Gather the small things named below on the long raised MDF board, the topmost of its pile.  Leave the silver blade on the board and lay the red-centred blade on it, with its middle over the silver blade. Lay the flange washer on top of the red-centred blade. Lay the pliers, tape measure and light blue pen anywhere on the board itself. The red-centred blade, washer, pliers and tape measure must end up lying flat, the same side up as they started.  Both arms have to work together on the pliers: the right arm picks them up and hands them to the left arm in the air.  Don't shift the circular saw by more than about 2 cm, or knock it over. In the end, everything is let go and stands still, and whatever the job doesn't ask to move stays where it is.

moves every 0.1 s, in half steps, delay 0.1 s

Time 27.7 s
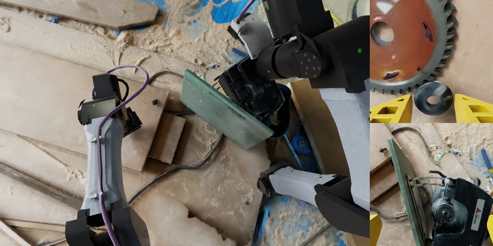C575 R535619311473589537579499561093 L455677294490599511584502555035

L423454539506510499490
L444466531506512499490
L464482519507510497490
L487490508505510496490
L499490512507510497490
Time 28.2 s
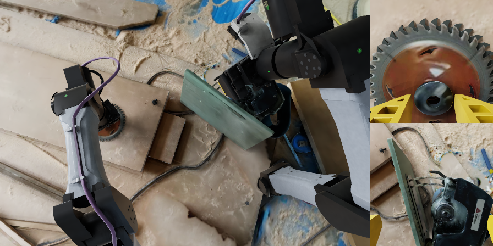C575 R535619311473589537579499561093 L441679299489599510583504555035

L501490513508510499490
L502496511508508499490
L503496510507508497490
L503494510507508497490
L503494510507508497490
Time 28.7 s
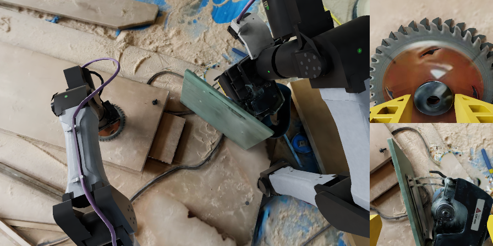C575 R535619311473589537579499561093 L441679299489599510584504554035

L503494510507508497490
L503494510507508497490
L503494510507508497490
L503494510507508497490
L503494510507508497490
L503494510507508497516
L503492510507508497516
L503492510507508497514
L507494510505508496500
L506494509505506496500
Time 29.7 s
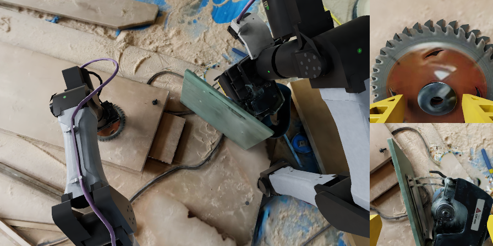C575 R535619311473589537579499561093 L440679299489599510584504554049

L507492510505506496500
L506492509505506496500
L507492510505508496500
L506492509505506496500
L507494510505506496500
L507492510505508496500
L507494510505508496500
L506494509505506496500
L506492509505506496500
L507492510505506496500
R516502494501500498500 L507478510507508497500
R532506486503498495500 L507460510507508497500
R571514469507498490485 L505436506510508497500
R601516452511496488485 L504410505511508498500
R625516439516500487476 L504392466514510498500
R629520432518502486484 L502382428518512498500
R623538428512510487475 L504376385520512500493
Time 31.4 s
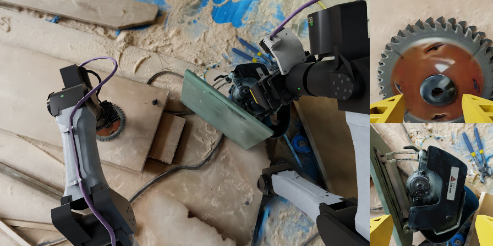C575 R554622304482588543584491554068 L441677295490599508585505553049

R614554429505514489483 L495360379532512503493
R595580432495514497475 L495360386540512509490
R581596438489512502483 L497372390542514510493
R559612441483502507480 L502388391541512512490
R549620449479494509488 L503396389540510513493
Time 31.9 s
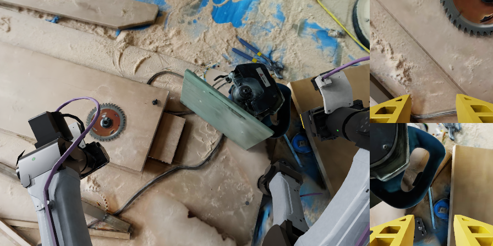C575 R581636289500589545594485530029 L441662264490599512585502553036

R542624454480484508492 L507402390537508517494
R546626459482478504500 L511406392536506518500
R549626462483474503500 L512416408533506519500
R551626460483470500500 L516428418527504517500
R543610460485470497500 L521442443521506512500
